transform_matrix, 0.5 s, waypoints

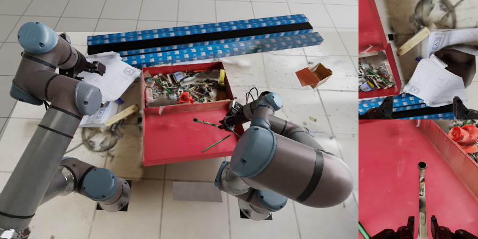R 358 -176 75, 7 54 -84, 97 -24 -7, 27. L 371 388 410, 46 2 -89, -1 100 2, 88. Camera -168 24 1023, 50 2 -87, 5 -100 1
right matrix: 0.244 0.967 0.071 0.358 0.809 -0.243 0.536 -0.176 0.535 -0.074 -0.842 0.075; gripper: 0.027
left matrix: -0.888 -0.008 0.461 0.371 0.000 1.000 0.018 0.388 -0.461 0.016 -0.887 0.410; gripper: 0.088

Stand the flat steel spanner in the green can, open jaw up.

right matrix: 0.245 0.967 0.070 0.358 0.809 -0.244 0.534 -0.176 0.534 -0.074 -0.842 0.063
